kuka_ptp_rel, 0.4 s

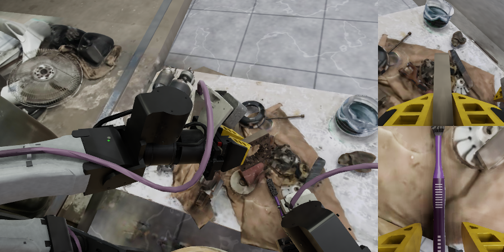R joints 52 72 31 -28 8 16, 169 -127 36, 32 20 -93, 57 -82 2, 36. L joints -41 82 42 8 14 -15, 282 11 147, 46 -72 -52, -66 -67 34, 15. Camera 95 -23 561, 42 30 -86, 33 -93 -16

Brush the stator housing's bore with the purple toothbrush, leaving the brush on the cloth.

R: PTP_REL {A1 0.04, A2 1.96, A3 -1.99, A4 3.98, A5 0.09, A6 0.36}
R: GRIP(34.6)
L: GRIP(0.0)
